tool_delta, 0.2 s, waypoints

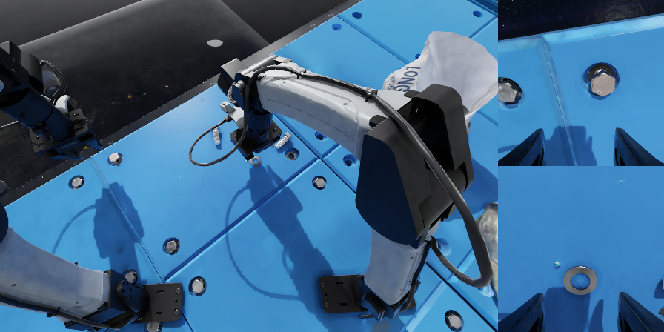R 22 517 266, -1 100 0, 80 1 60, 50. L -374 478 246, 0 100 -1, 86 0 51, 47. Camera 566, 2 92 40, 100 -2 0

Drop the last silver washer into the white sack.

R491499522500497500499 L500500500500500500501
